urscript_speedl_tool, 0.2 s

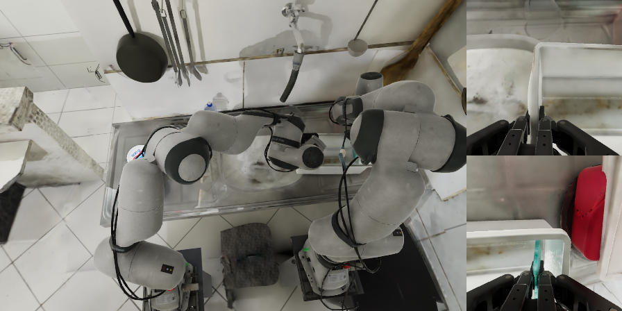R 534 1011 583, 20 95 -23, 98 -21 -2, 7. L 261 1037 535, 8 88 47, 100 -8 -2, 14. Camera 1135, -2 88 47, 100 2 0

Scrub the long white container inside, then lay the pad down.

speedl(in_tool([0.012, 0.001, -0.007, -0.01, 0.01, -0.02]), a=5) # right
rq_move(254) # right
speedl(in_tool([0.000, 0.000, 0.000, 0.00, 0.00, 0.00]), a=5) # left
rq_move(255) # left
